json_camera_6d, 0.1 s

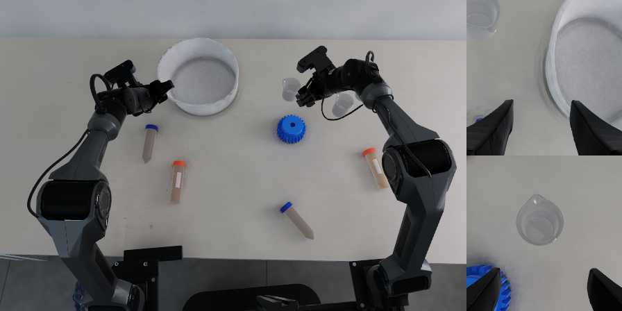R 212 -182 976, -27 -3 96, 78 -59 20, 73. L -213 -157 950, 14 -21 97, 88 -42 -22, 50. Camera 959, -2 -35 -94
{"right": {"position": [0.212, -0.182, 0.976], "rotation": [-0.562, -0.807, -0.180, 0.782, -0.590, 0.204], "gripper": 0.073}, "left": {"position": [-0.213, -0.157, 0.950], "rotation": [-0.448, -0.885, -0.125, 0.883, -0.416, -0.216], "gripper": 0.050}}

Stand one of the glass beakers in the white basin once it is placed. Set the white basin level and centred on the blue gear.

{"right": {"position": [0.198, -0.195, 0.978], "rotation": [-0.566, -0.798, -0.206, 0.770, -0.602, 0.211], "gripper": 0.074}, "left": {"position": [-0.210, -0.170, 0.963], "rotation": [-0.476, -0.877, -0.061, 0.864, -0.454, -0.219], "gripper": 0.050}}
